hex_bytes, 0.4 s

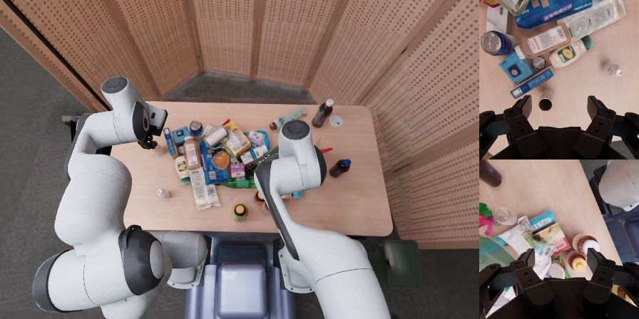R 195 853 261, 17 98 -7, -44 0 -90, 66. L -332 856 422, 1 100 1, -20 1 -98, 70. Camera 1154, 0 93 36, 100 0 0

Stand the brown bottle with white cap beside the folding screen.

65DA7E9E36EC98CC1839348B657B5E7F27DB9AC2D3
